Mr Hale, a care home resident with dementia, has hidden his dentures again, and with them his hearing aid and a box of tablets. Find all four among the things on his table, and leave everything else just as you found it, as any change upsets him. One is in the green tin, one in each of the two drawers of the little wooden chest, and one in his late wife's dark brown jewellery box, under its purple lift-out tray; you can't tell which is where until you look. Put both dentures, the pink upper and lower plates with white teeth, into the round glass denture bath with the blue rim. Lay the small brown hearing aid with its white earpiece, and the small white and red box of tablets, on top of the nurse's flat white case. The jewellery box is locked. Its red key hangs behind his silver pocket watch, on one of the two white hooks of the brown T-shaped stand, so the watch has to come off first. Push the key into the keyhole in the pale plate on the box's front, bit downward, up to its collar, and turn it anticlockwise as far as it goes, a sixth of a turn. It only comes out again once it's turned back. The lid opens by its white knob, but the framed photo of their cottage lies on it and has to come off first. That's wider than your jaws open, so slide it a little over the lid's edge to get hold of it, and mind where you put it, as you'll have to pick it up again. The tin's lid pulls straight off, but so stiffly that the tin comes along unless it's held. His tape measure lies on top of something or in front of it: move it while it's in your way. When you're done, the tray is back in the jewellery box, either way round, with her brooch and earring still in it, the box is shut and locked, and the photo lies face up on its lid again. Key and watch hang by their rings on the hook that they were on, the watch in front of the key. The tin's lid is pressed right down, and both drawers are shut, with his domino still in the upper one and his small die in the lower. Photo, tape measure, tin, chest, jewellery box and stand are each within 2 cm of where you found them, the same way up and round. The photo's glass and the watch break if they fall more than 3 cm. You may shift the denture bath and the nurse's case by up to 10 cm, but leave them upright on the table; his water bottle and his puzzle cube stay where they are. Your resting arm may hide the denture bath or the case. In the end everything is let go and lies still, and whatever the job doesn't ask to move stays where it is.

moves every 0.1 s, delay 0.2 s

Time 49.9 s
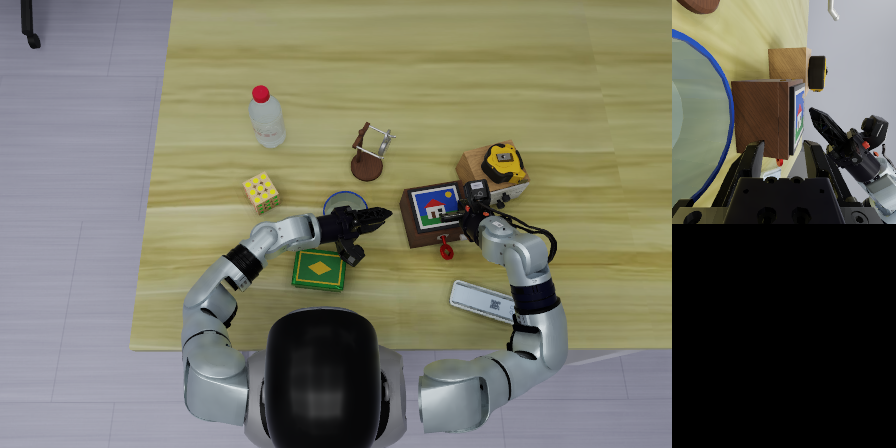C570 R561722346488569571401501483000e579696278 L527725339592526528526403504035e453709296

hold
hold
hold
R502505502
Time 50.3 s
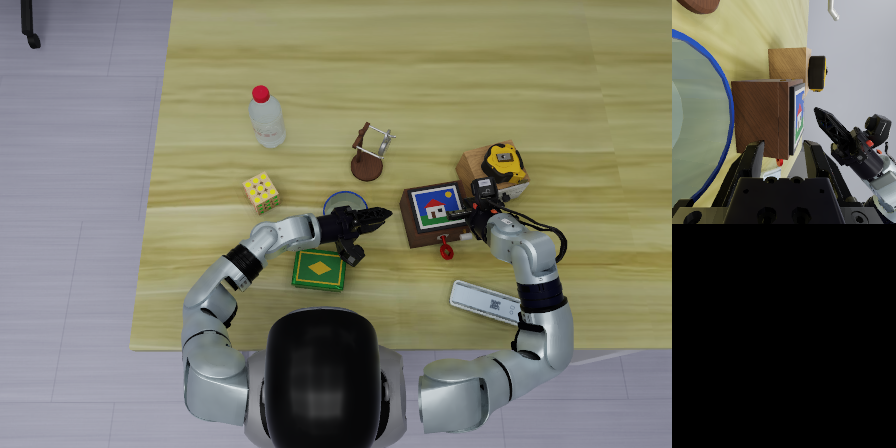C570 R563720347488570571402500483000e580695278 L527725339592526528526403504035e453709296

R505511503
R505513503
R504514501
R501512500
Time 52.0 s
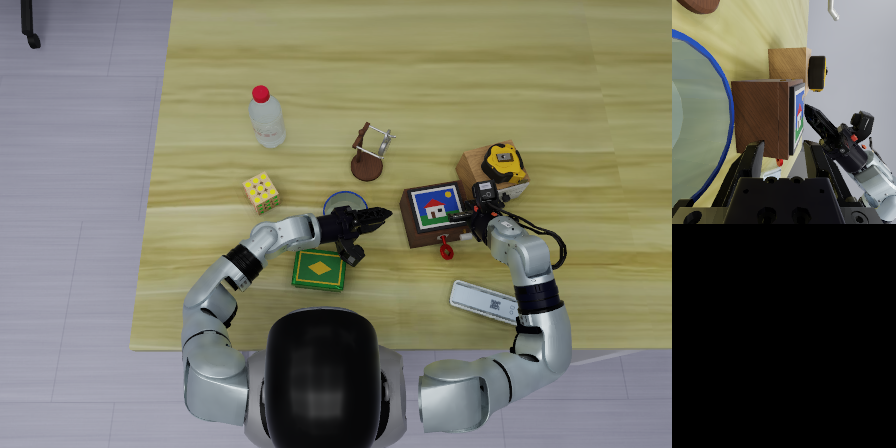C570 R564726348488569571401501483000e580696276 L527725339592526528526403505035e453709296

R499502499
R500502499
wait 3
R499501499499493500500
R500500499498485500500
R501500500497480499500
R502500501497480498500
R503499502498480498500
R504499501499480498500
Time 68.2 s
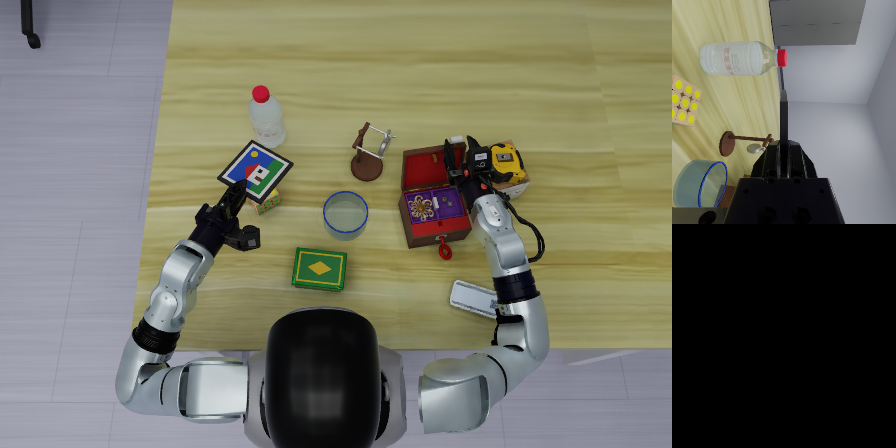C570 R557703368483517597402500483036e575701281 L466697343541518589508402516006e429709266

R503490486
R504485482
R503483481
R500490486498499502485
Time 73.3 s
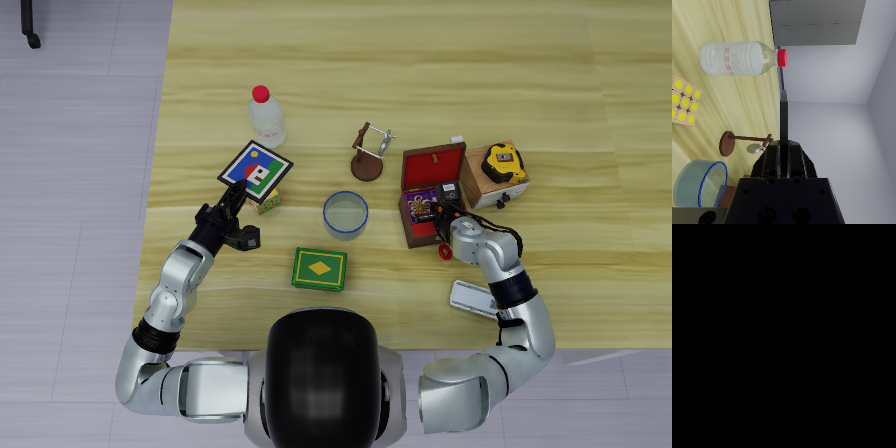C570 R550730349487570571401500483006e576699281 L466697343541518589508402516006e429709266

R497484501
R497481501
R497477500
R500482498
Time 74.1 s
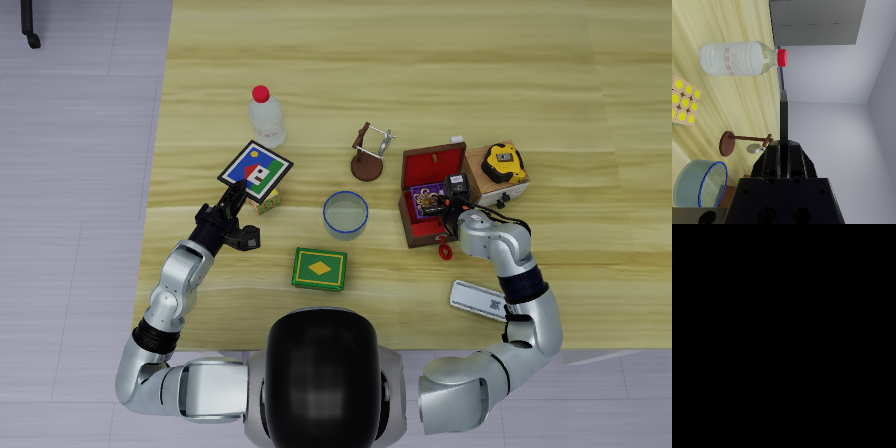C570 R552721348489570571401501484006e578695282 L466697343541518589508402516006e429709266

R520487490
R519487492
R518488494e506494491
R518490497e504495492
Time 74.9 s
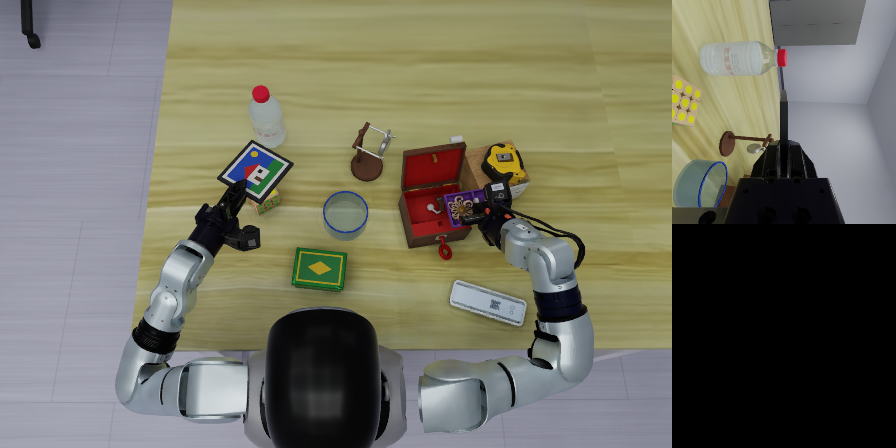C570 R566715342487570570402500482006e583689273 L466697343541518589508402516006e429709266

R525501498
R527505497
R528507497
R530512496
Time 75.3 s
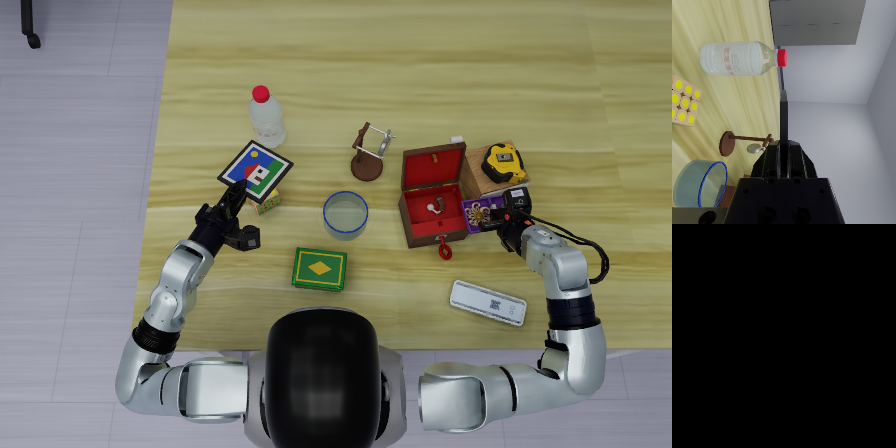C570 R574717339487571569402499482006e585686268 L466697343541518589508402516006e429709266

R530515496
R528519496
R525521497503500498496
R518524498
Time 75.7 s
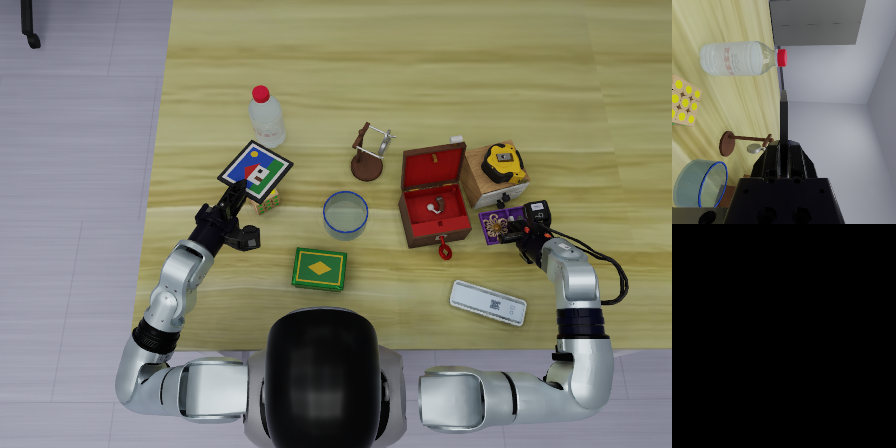C570 R585723336487571570402499483006e585687263 L466697343541518589508402516006e429709266

R513525499
R508519501
R506513502
R503511502
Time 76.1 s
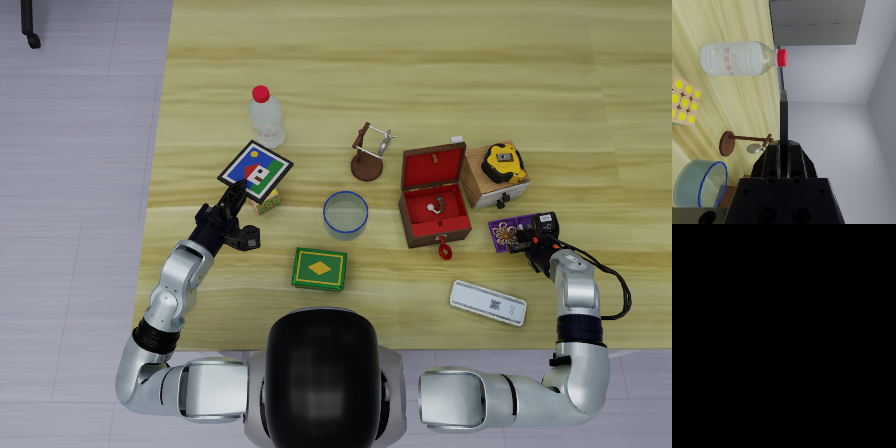C570 R590732335487570571402500482006e585690262 L466697343541518589508402516006e429709266

R502513501
R501514500
R501514501
R501514501
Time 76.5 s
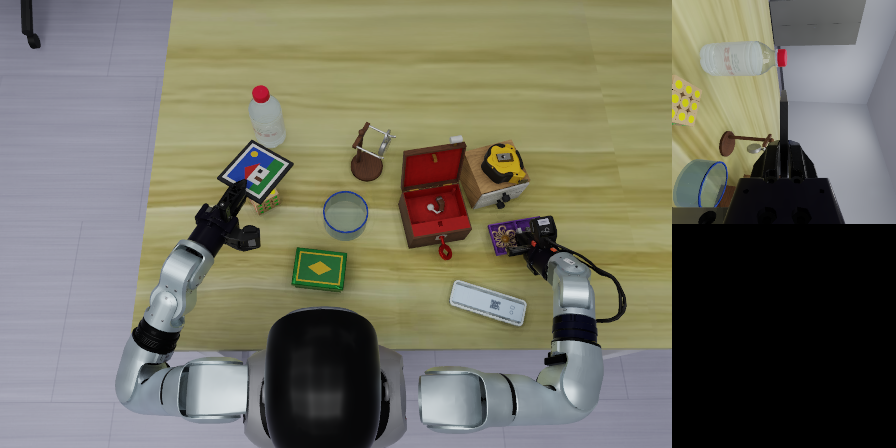C570 R590736335488570571402500482006e584692263 L466697343541518589508402516006e429709266

R501514501
R501509500
R500504500
hold
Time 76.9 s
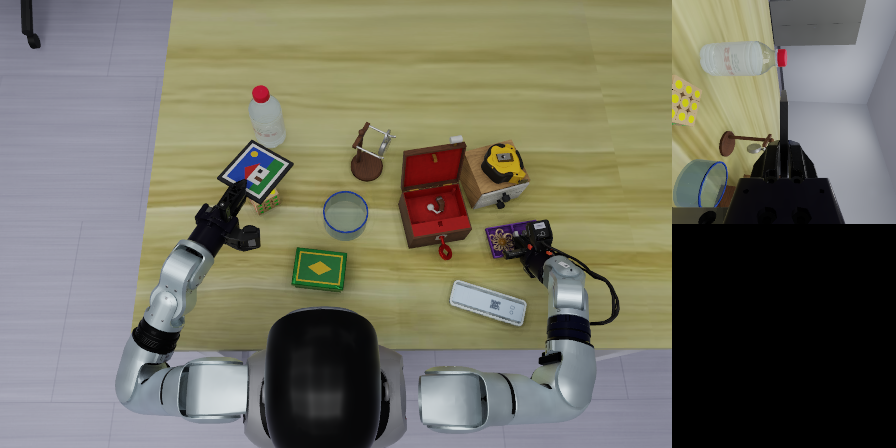C570 R590740335488570571402500483006e583694264 L466697343541518589508402516006e429709266

hold
hold
R500501500500500501516
R500501500500500501516
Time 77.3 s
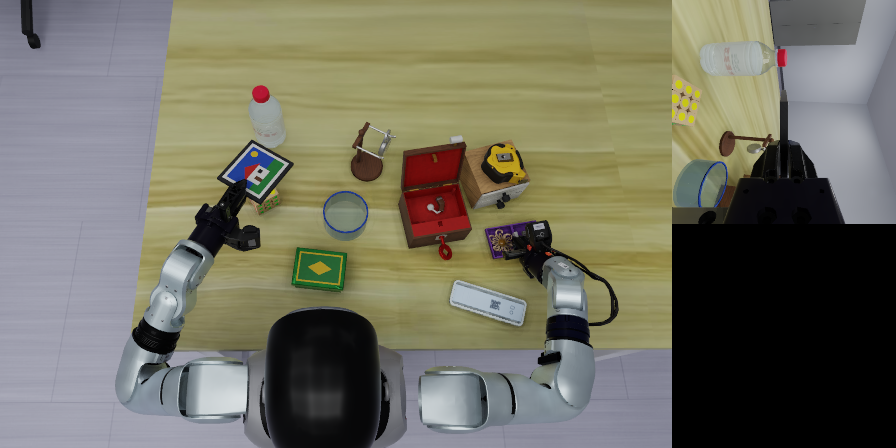C570 R590740335488570571402501483006e583695264 L466697343541518589508402516006e429709266

R500501500500500500511
hold
hold
hold
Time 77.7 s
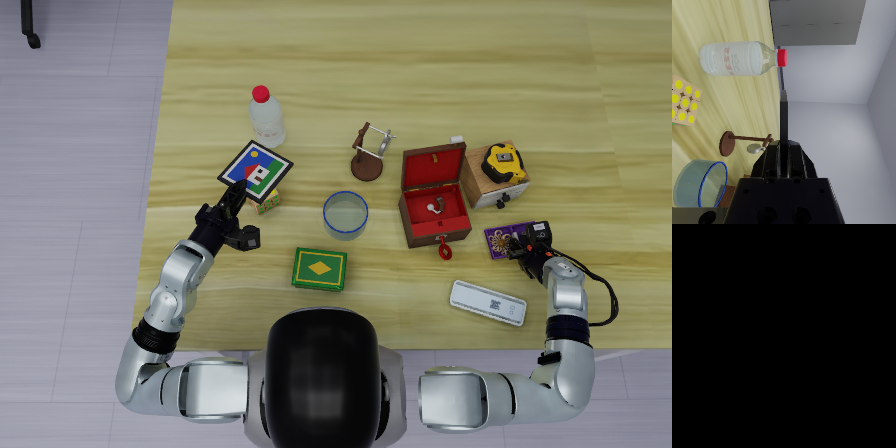C570 R590741335487570571402500482020e583695264 L466697343541518589508402516006e429709266

hold
R500493498
R501486496
R502480494
R502477494
R496480500501501502500
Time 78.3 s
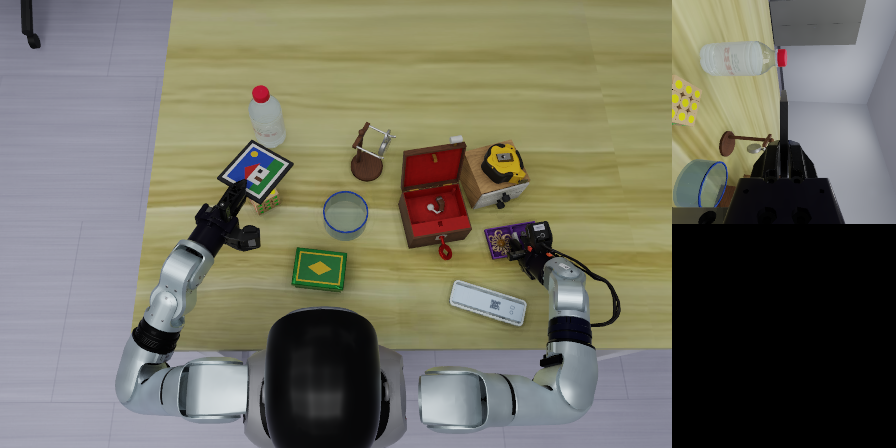C570 R590738334487570570402501481020e584693263 L466697343541518589508402516006e429709266

R491482507502500503500
R481479515503500505500
R475474519503500505500
R468473520501500506500
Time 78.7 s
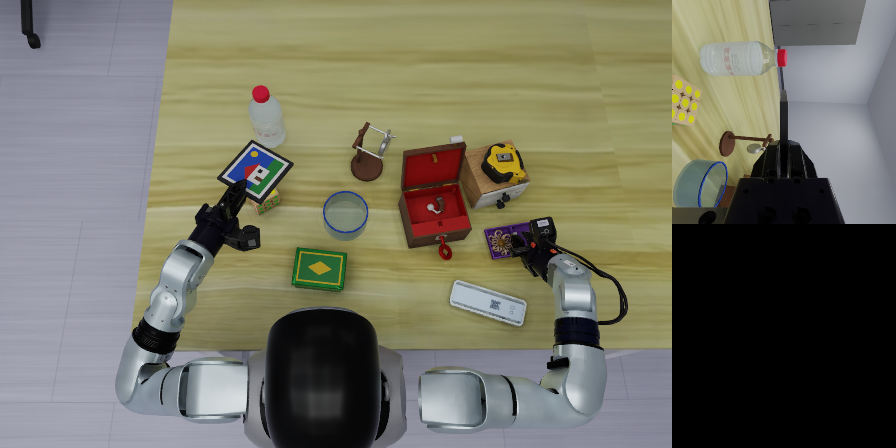C570 R587731336485568572402499481020e585690263 L466697343541518589508402516006e429709266

R464477518499500506500
R463486512496500504500
R464492507494500502500
R468496503493499499500
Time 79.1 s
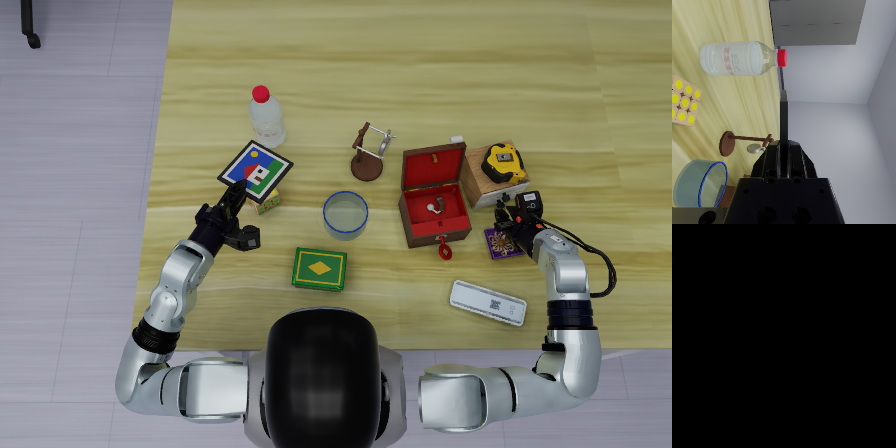C570 R577722344482565574402495481020e584690269 L466697343541518589508402516006e429709266

R470499502492499497500
R474502500491498494500
R476504499491498492500
R479507497491498489500
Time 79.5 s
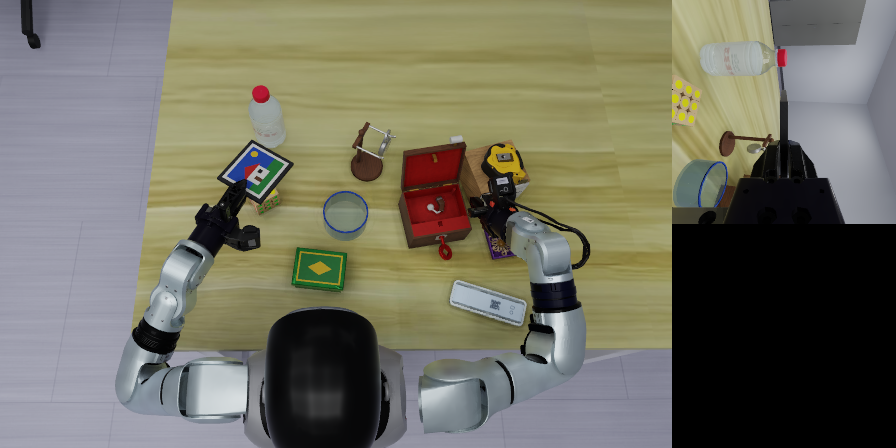C570 R565719348482570569402495480020e581691278 L466697343541518589508402516006e429709266

R480508497491497488500
R484510499491497487500
R487513500491497486500
R491516500492498489500e491493514
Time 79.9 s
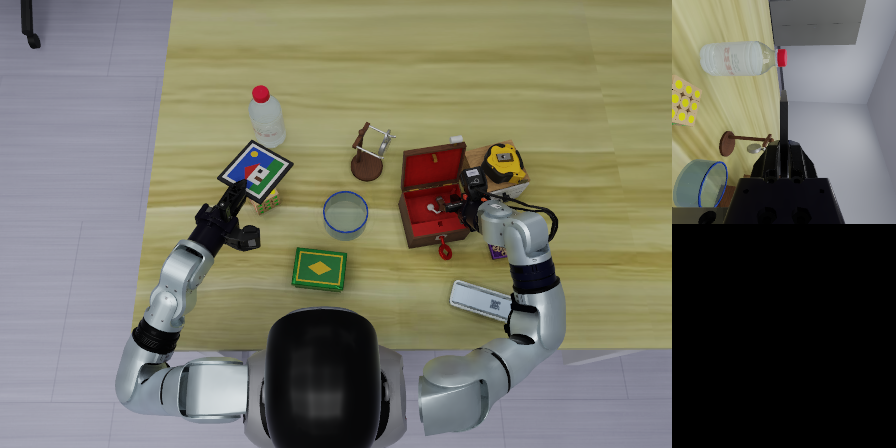C570 R558720349490578562403506477020e576692286 L466697343541518589508402516006e429709266

R493516500493499492500e495492509
R496513500496501496500
R495510500497501498500
R496505500
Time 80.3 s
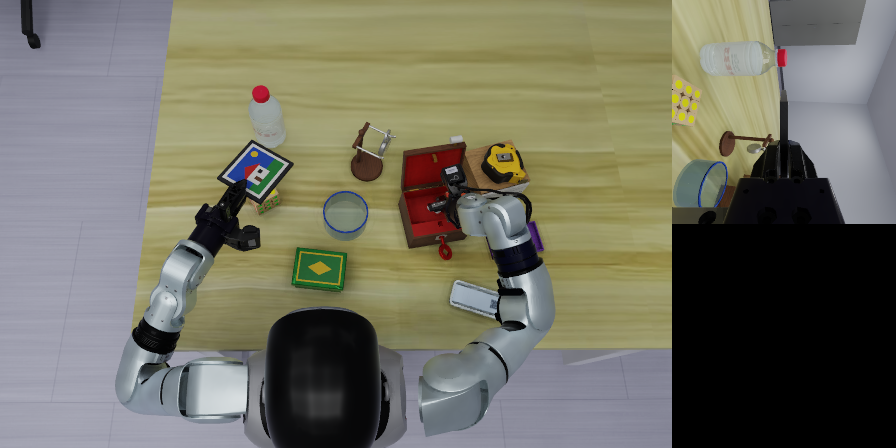C570 R555726349499584555404515475020e573690291 L466697343541518589508402516006e429709266

R497502500
R498499500
R498499500
R497498501
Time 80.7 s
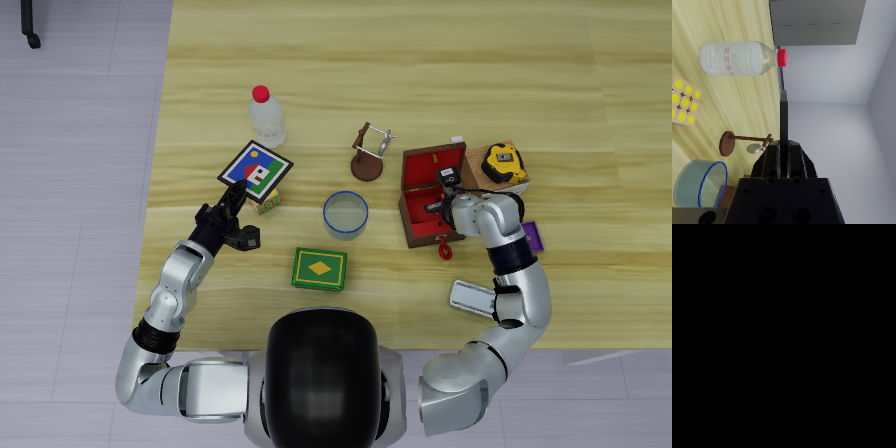C570 R555727349500584554404515476020e572691291 L466697343541518589508402516006e429709266

R497499501
R498499500
hold
hold
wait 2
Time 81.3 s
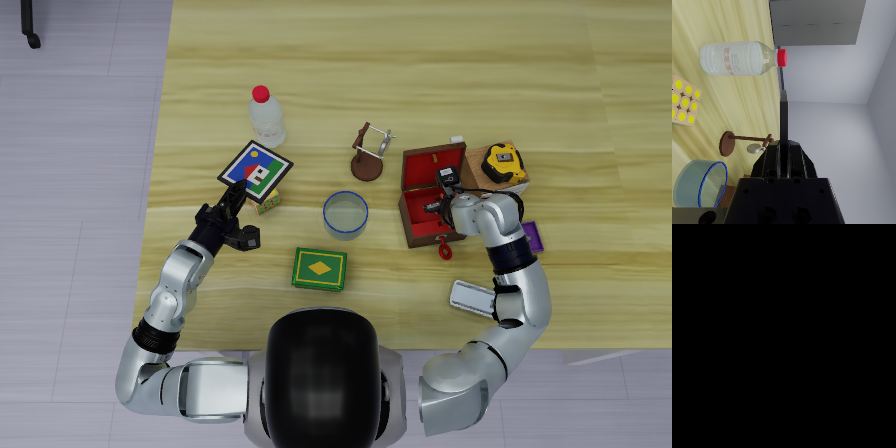C570 R554727349499584554404515475020e572691291 L466697343541518589508402516006e429709266

R500506502
R500512504
R501518506
R503520506
R503520506
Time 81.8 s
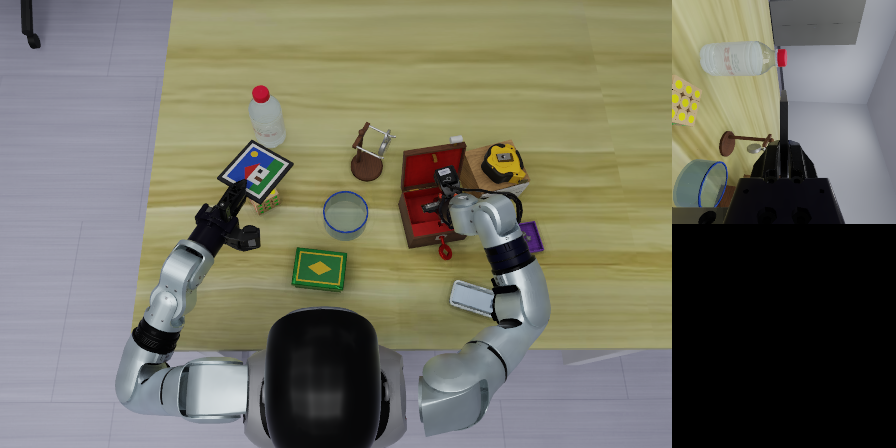C570 R554729350499584554404514475020e572691291 L466697343541518589508402516006e429709266

R503520506
R503514503
R503508501
R503503500
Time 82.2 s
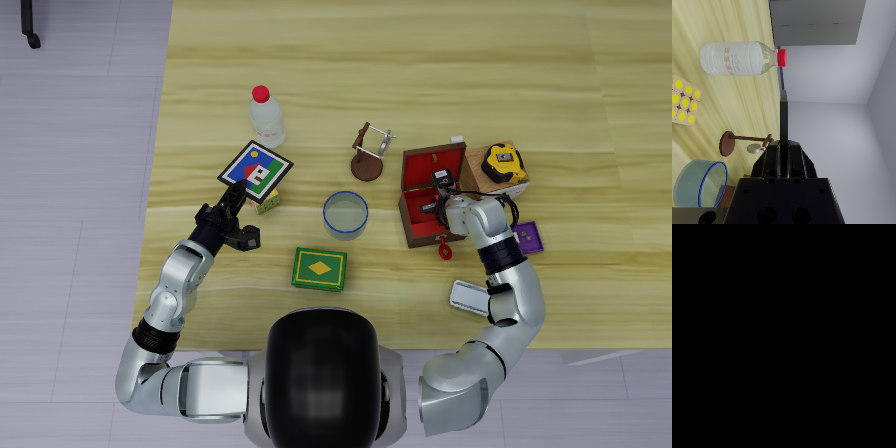C570 R554736352499584554404515475020e571693292 L466697343541518589508402516006e429709266

R503502500
R502502499
R502502500
R502501500
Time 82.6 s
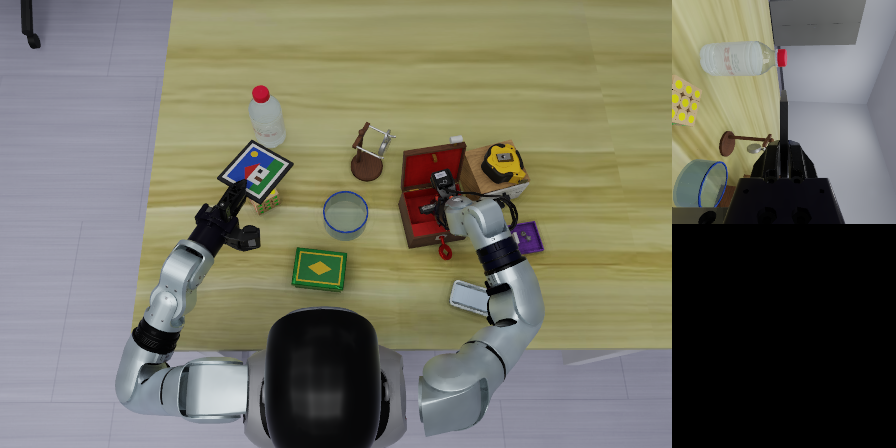C570 R554736352499584554404515475020e571694292 L466697343541518589508402516006e429709266

hold
hold
hold
R500501500500500500481
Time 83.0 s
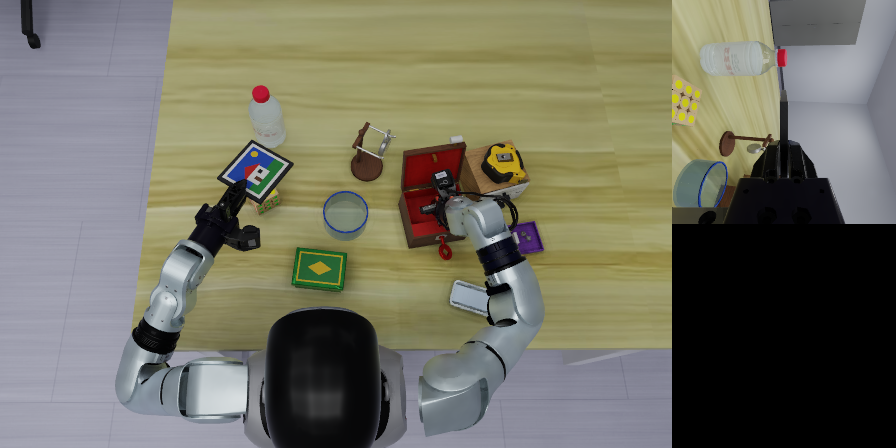C570 R554736352499584554404515475020e571694292 L466697343541518589508402516006e429709266

R500501500500500500481
R500500500500500500489
R500500499500500500490
R500500499500500500490
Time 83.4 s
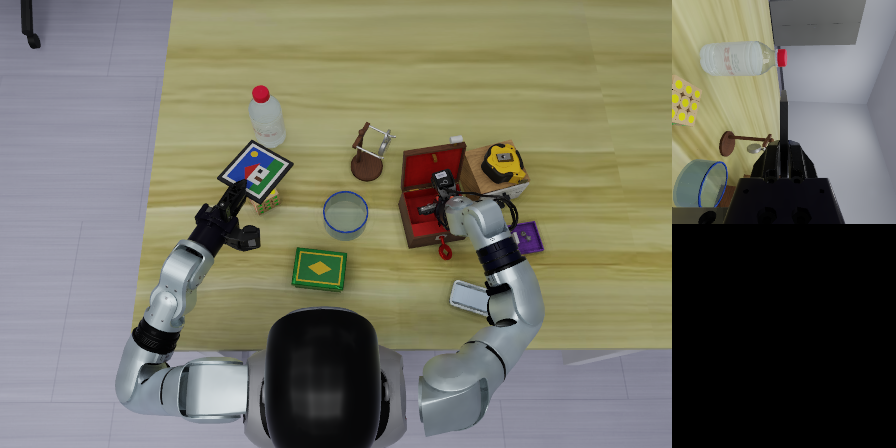C570 R555736352500584554404515476012e571694292 L466697343541518589508402516006e429709266

hold
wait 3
R500493500
R500485500
R500479501
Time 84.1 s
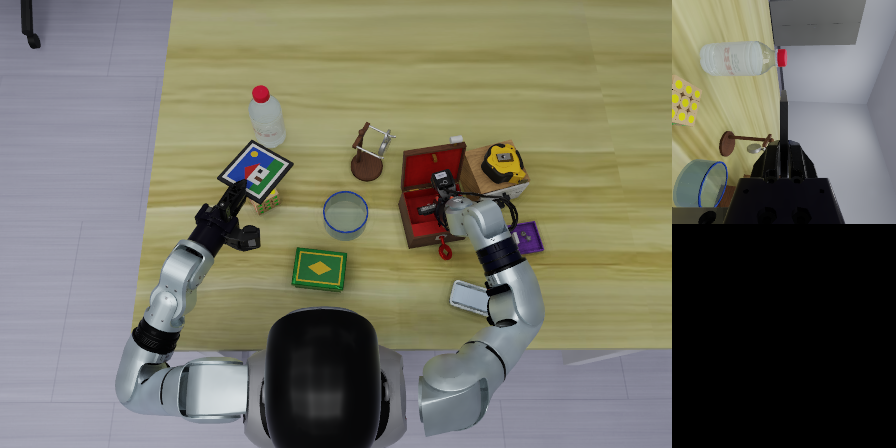C570 R554736352499584554404515475012e571693292 L466697343541518589508402516006e429709266

R499475502
R498482500501500503490
R497488499502500506490
R497488497505500513490
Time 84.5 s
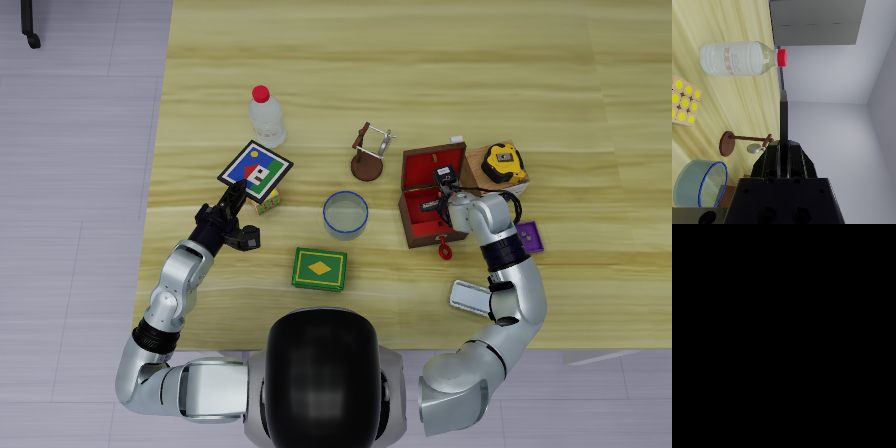C570 R554730351499585553404514475012e572692291 L466697343541518589508402516006e429709266

R496486496507500518490
R500478497511500520490
R503471498515500520490
R510467498518500516490
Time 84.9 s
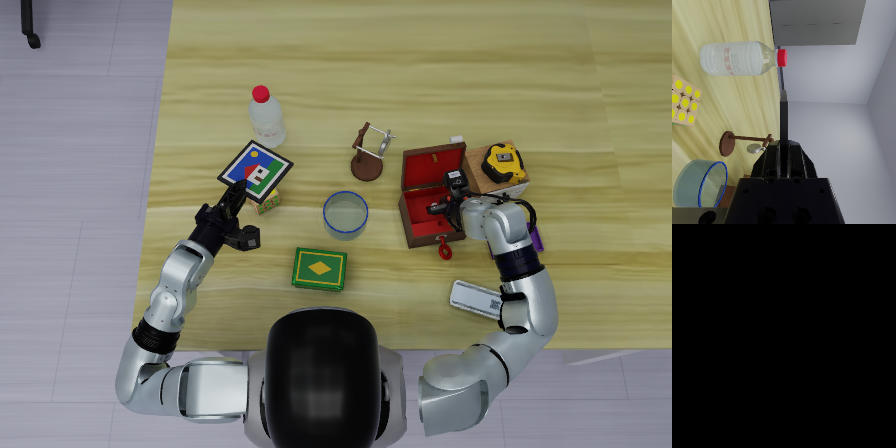C570 R555728348486580558403500477012e576692285 L466697343541518589508402516006e429709266

R512464499520499512490
R516463499520498506490e517486468
R519463499520497501490e514483469
R520468497519496496490
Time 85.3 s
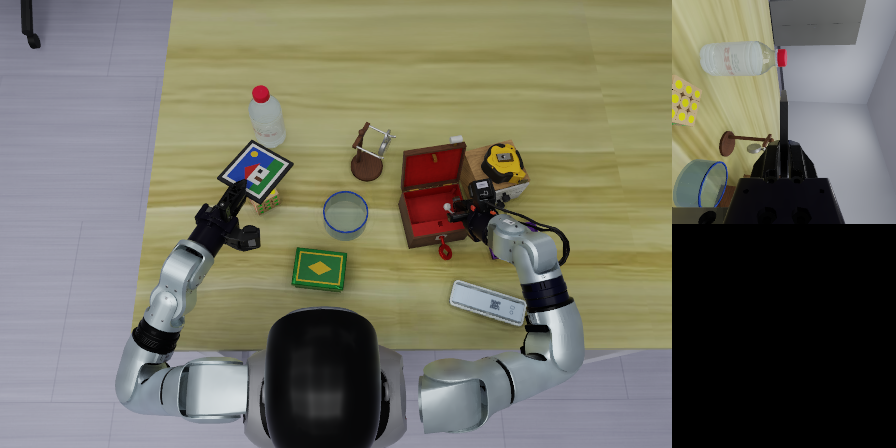C570 R560721345477568570403491477012e582690275 L466697343541518589508402516006e429709266

R519471495518494494490
R519476493516492490490
R518479491515490487490
R516487488511488485490
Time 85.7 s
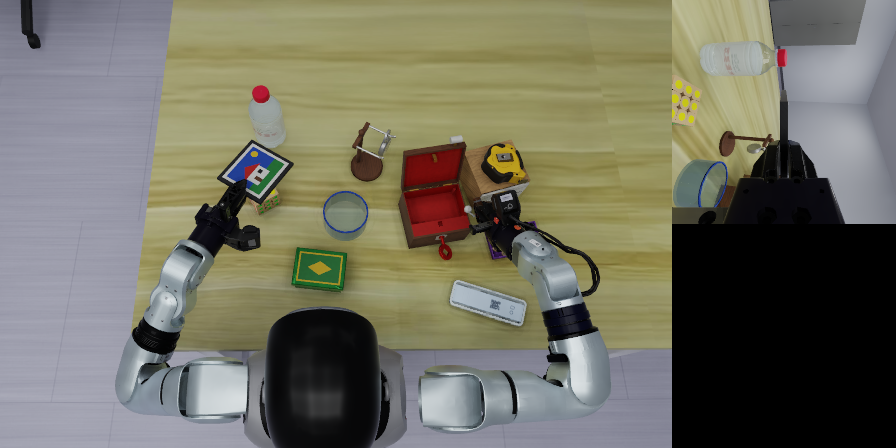C570 R567714341476557579404500471012e586685264 L466697343541518589508402516006e429709266

R515492486508487484490
R515501481504485484490
R515510476500485483490
R517519470495485484490
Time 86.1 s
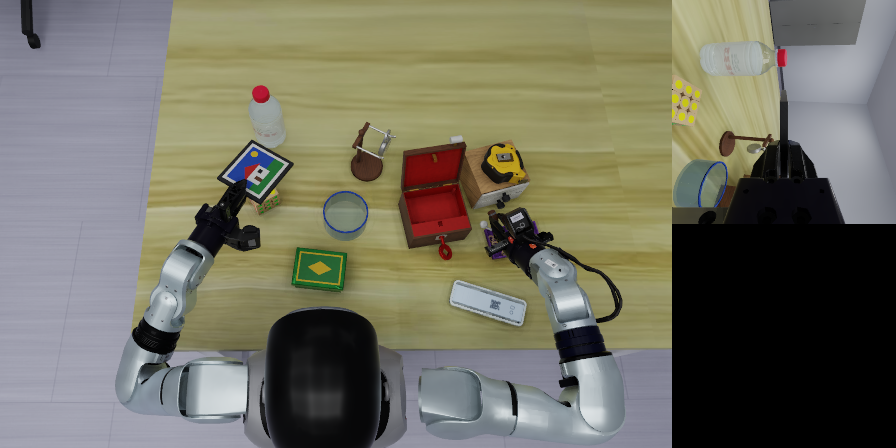C570 R573714334474556578411517458012e586681255 L466697343541518589508402516006e429709266

R518525464490486485490
R519529459486487488490
R519531456484489490490
R516527460486491493490
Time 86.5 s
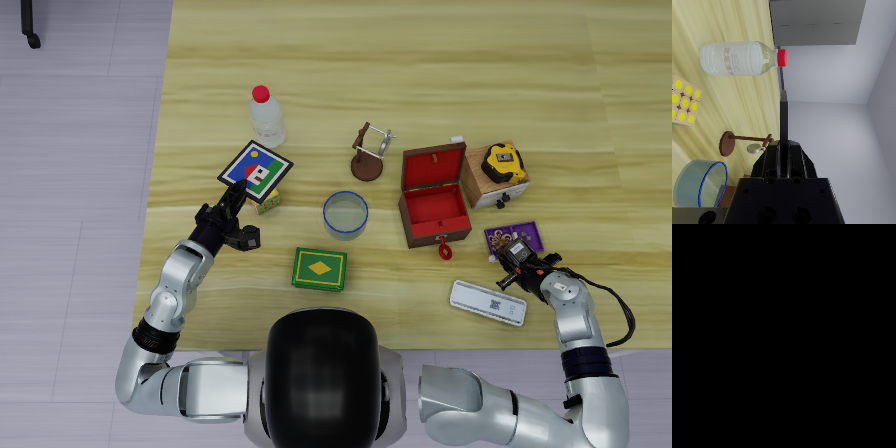C570 R577724319470571563425524438012e585679248 L466697343541518589508402516006e429709266

R513523464488493494490
R510515475491496496490
R508510483494498497490
R505504492497499499490
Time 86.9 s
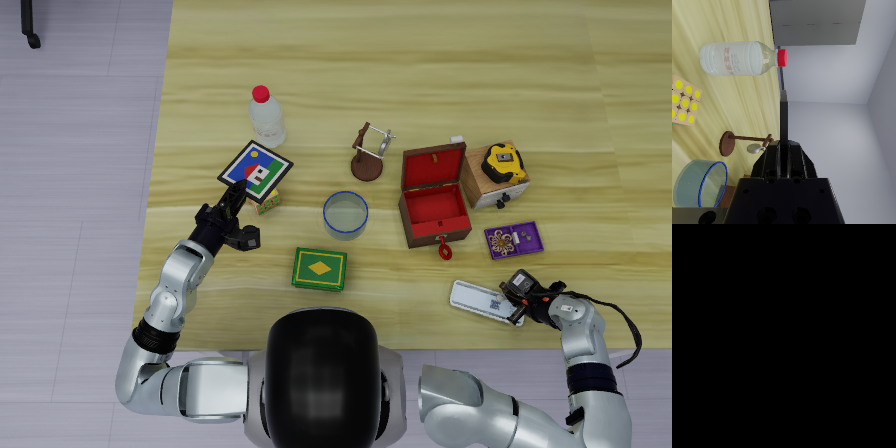C570 R580733307469582549432517428012e585679245 L466697343541518589508402516006e429709266

R504502496
R504501498
R504501499
R503501499
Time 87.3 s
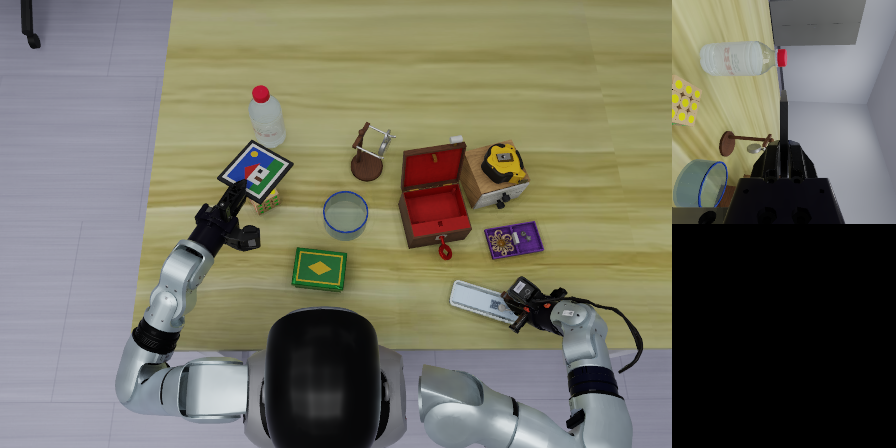C570 R581734305469584545434515427012e584678244 L466697343541518589508402516006e429709266

R503501498
R502501498
R502501499
hold
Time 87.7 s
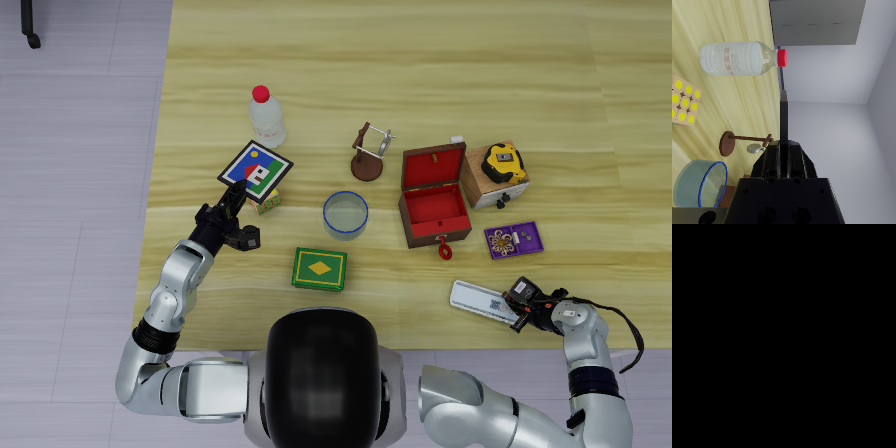C570 R582734304469584545434515427012e584678244 L466697343541518589508402516006e429709266

hold
hold
hold
R500509499
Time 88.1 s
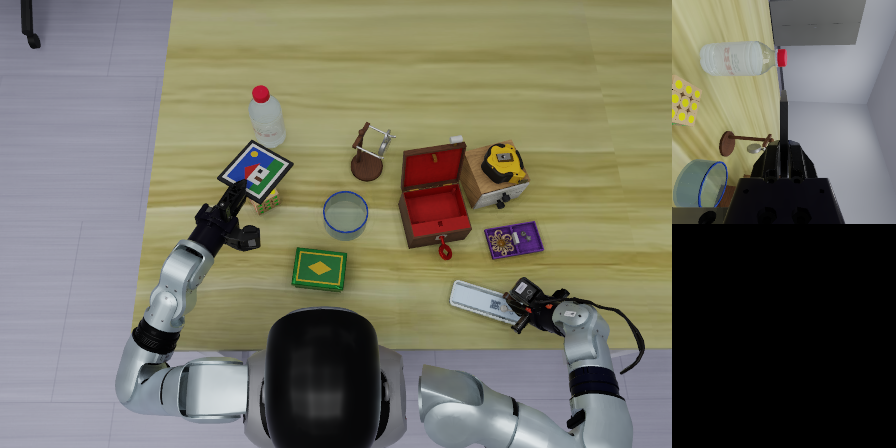C570 R582734304469584545434515427012e584679244 L466697343541518589508402516006e429709266

R500517499
R500519499
R500517497
R500511497
R500505498
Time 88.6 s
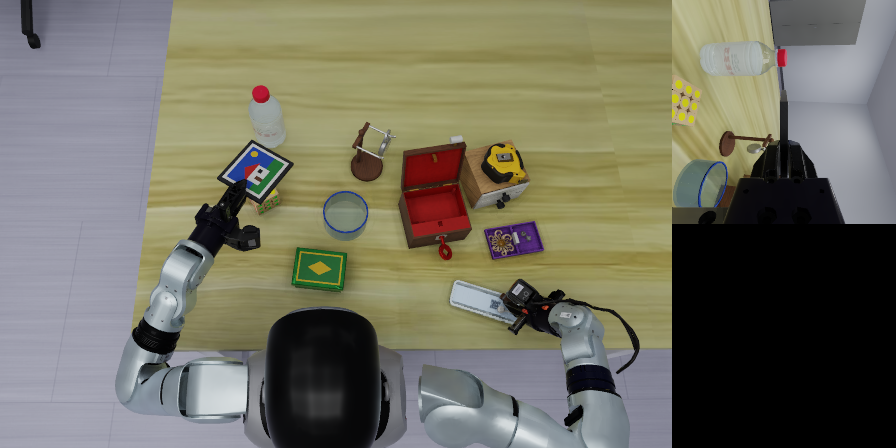C570 R582739305469584545434515426012e585680245 L466697343541518589508402516006e429709266

R501502499
hold
hold
hold
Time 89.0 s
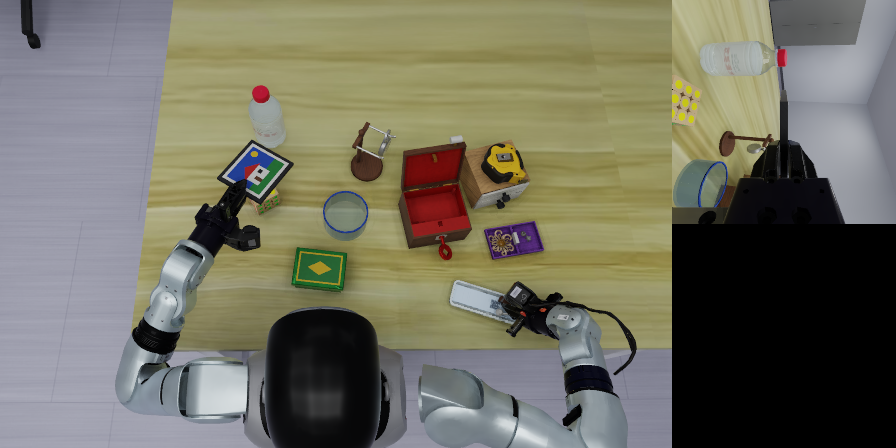C570 R582740304469584545434515426012e585681245 L466697343541518589508402516006e429709266

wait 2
R500500501500500500514
R500500501500500500508
R500500500500500500505
hold
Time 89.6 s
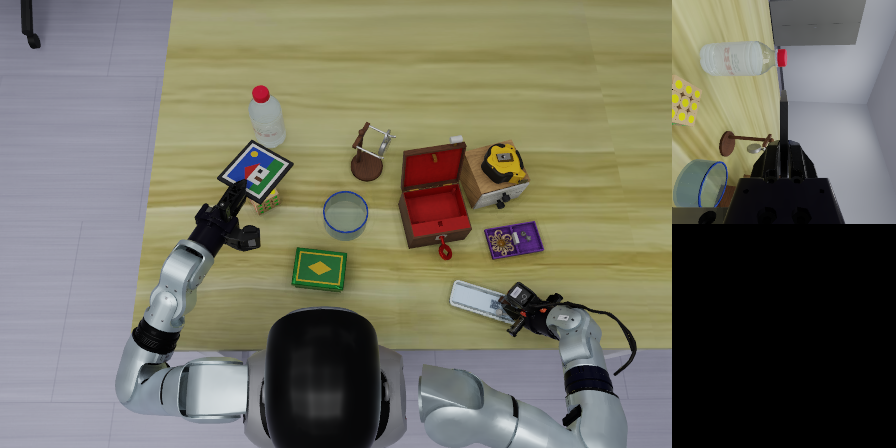C570 R582741304469584545434515426017e585681245 L466697343541518589508402516006e429709266

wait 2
R500494500
R501487499
R500482500
R499479502
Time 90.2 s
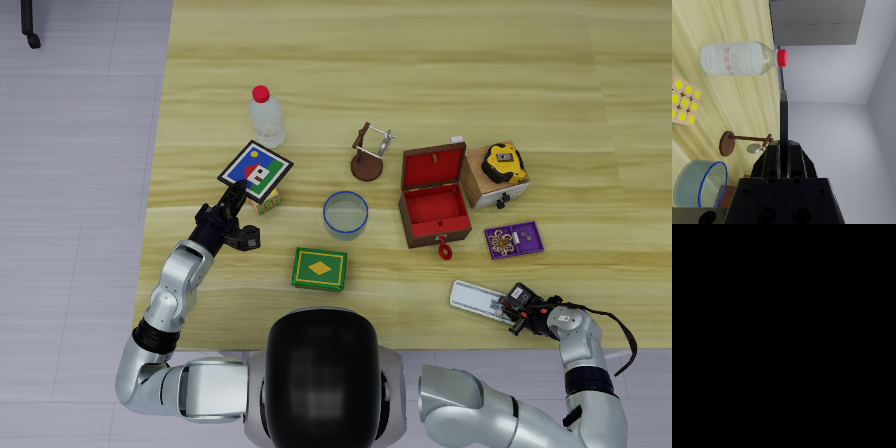C570 R583740303470584544433515427020e585681245 L466697343541518589508402516006e429709266

R498484506503501501500
R498489509504503503500
R498492515507506506500
R499492520510509508500
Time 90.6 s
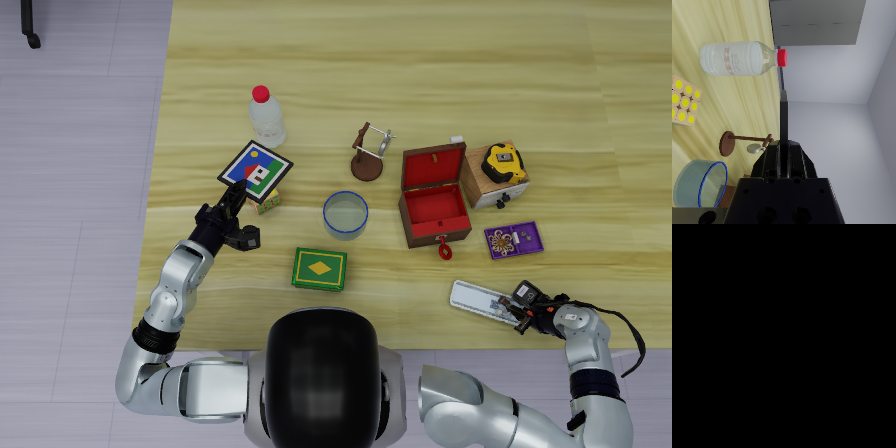C570 R583734304470583546433516428020e584679244 L466697343541518589508402516006e429709266

R501493525510513509500
R502492528510515510500
R505494529508516510500
R507497528507517510500
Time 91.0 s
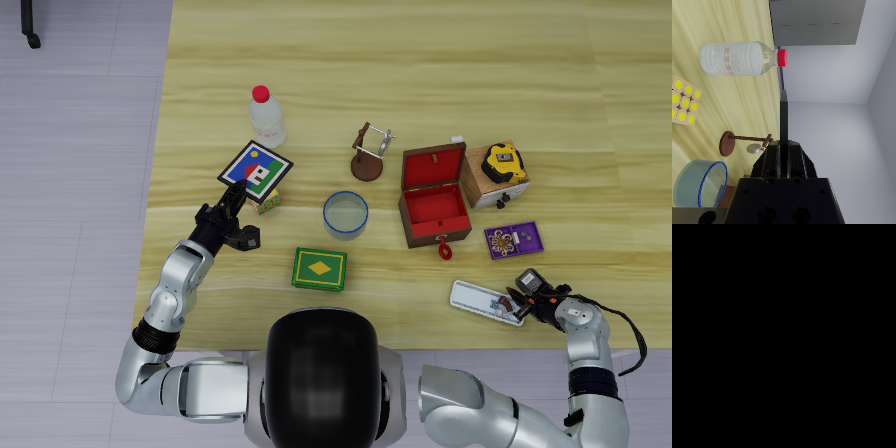C570 R583731313470573561423519439020e584682245 L466697343541518589508402516006e429709266

R509499526504517509500
R509501525501517509500
R510504523498517509500
R510506521496517508500
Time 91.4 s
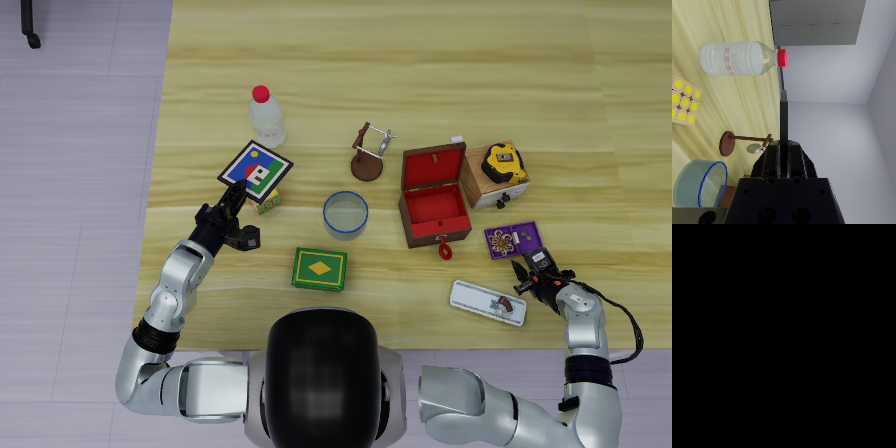C570 R587729324477564573411516458020e585686250 L466697343541518589508402516006e429709266

R509509515494515507500
R507510512492514507500
R504510507492511506500
R501510505492508505500
